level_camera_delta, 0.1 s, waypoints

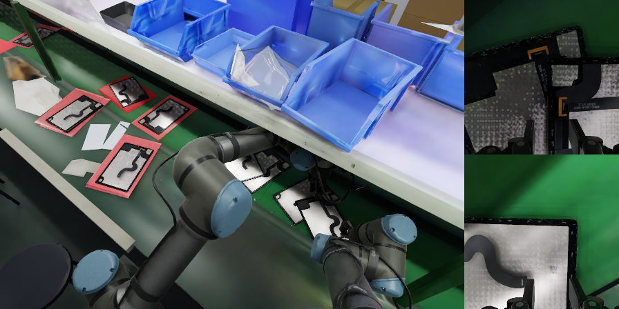R 395 941 347, -6 97 23, 27 24 -93, 36. L 335 952 558, 5 98 -17, 27 -18 -95, 36. Camera 975, 0 78 62, 100 0 0

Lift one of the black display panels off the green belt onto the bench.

R500504499499499500499 L500506500500500500501
